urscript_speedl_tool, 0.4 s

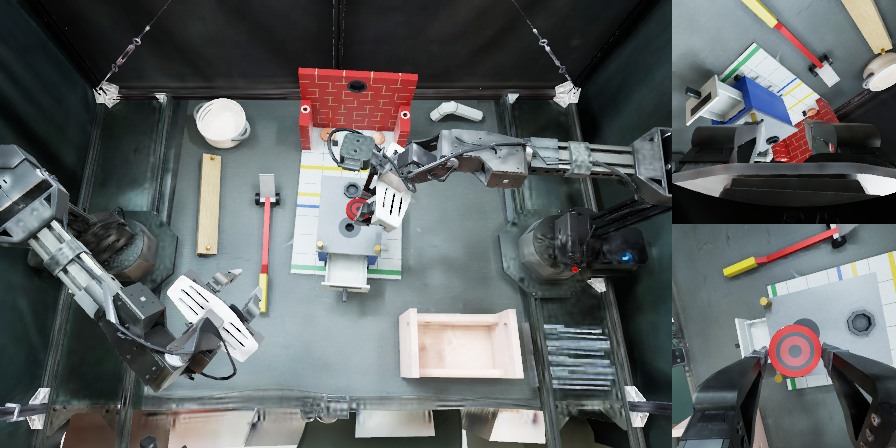R 51 723 278, -53 85 -6, 23 21 95, 45. L -140 713 143, 21 77 60, -72 -29 63, 34. Camera 965, 1 95 33, 100 -1 0

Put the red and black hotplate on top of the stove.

speedl(in_tool([-0.052, 0.016, 0.106, -0.17, -0.08, -0.42]), a=5) # right
rq_move(255) # right
speedl(in_tool([0.078, 0.060, -0.002, 0.01, 1.07, -0.47]), a=5) # left
rq_move(116) # left
